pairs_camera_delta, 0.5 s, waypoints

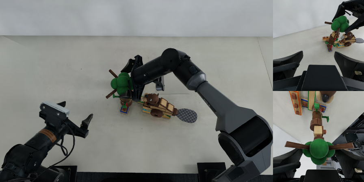R -44 -25 686, -69 27 67, -5 91 -41, 91. L -203 69 655, 31 -44 84, 91 39 -14, 99. Camera 849, 0 -42 -91

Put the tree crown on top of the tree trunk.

R: position x=-1 y=+4 z=+6 rotation rx=-0.3 ry=-0.4 rz=+0.1 grip=-41 | L: position x=+0 y=+0 z=+0 grip=+1
